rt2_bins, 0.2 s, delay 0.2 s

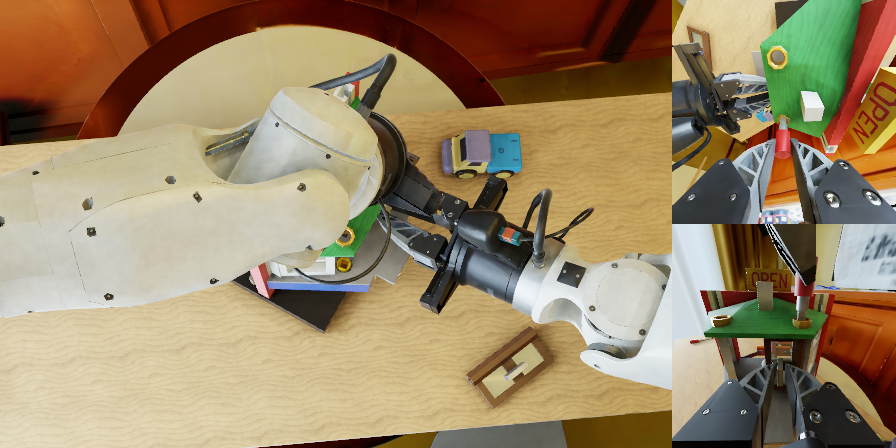R 374 -73 211, 58 77 -27, 80 -60 0, 10. L 401 -69 315, 38 -32 -87, 64 77 0, 16. Camera 110 14 1064, 29 -4 -96, -12 -99 0

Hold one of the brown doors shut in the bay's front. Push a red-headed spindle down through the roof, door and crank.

0 128 128 128 128 128 128 227 128 128 125 128 128 128 255
